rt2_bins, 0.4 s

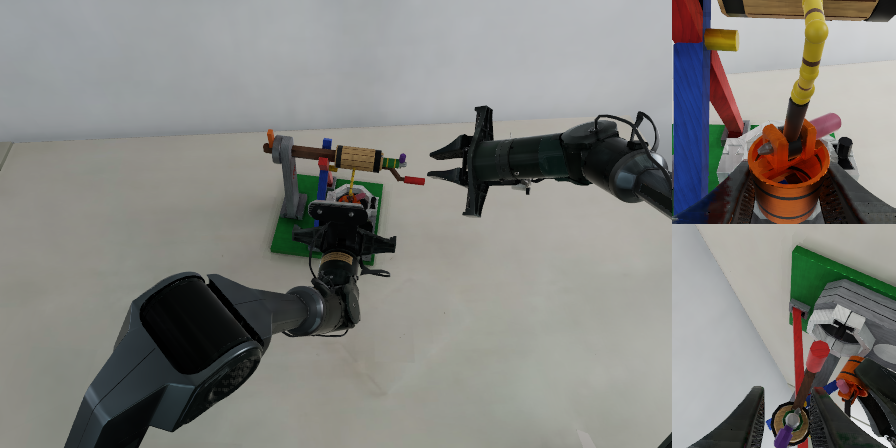R 468 -163 176, 48 64 -60, -86 19 -48, 27. L 444 -18 91, 93 -17 -31, -19 -98 -1, 36. Camera -2 27 714, 56 -3 -83, -5 -100 0

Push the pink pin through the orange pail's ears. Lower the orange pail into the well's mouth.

0 127 129 128 128 128 128 185 142 124 126 127 125 153 194
